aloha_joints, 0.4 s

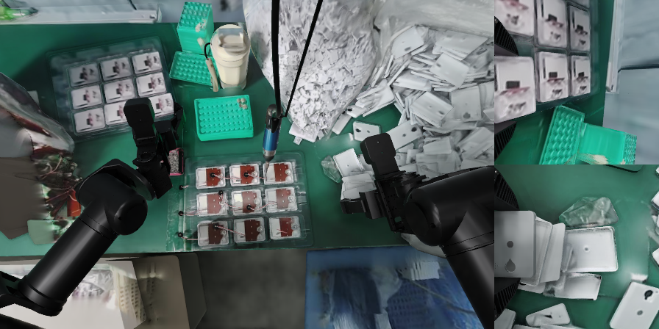R joints -95 -53 100 -70 -93 73 0, 520 -407 22, 16 1 -99, 28 -96 3, 71. L joints -63 4 -61 -44 72 17 45, 752 77 21, 84 13 -53, 15 -99 0, 72. Camera 413 -138 755, 25 0 -97, 0 -100 0
[-1.097, 0.071, -1.068, -0.766, 1.254, 0.299, 0.787, 0.77, -1.666, -0.931, 1.747, -1.230, -1.627, 1.272, 0.000, 0.76]

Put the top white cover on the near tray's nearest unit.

[-1.097, 0.114, -1.054, -0.869, 1.279, 0.343, 0.843, 0.72, -1.701, -0.947, 1.735, -1.251, -1.651, 1.316, -0.020, 0.70]
